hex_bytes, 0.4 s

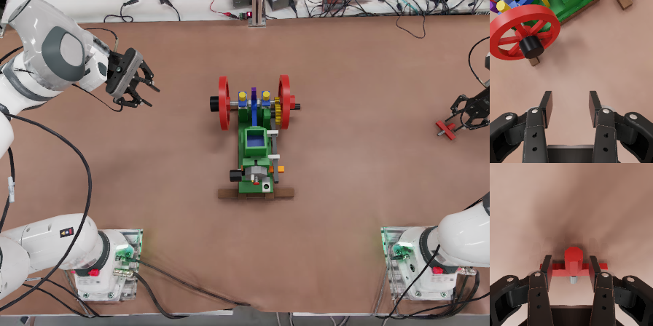R 754 1016 500, -37 90 -22, 50 0 -86, 42. L -295 742 467, 42 91 0, -46 21 -86, 43. Camera 1042, -3 94 33, 100 3 0

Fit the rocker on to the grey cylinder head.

8028037FD800800800862800800800800800800821
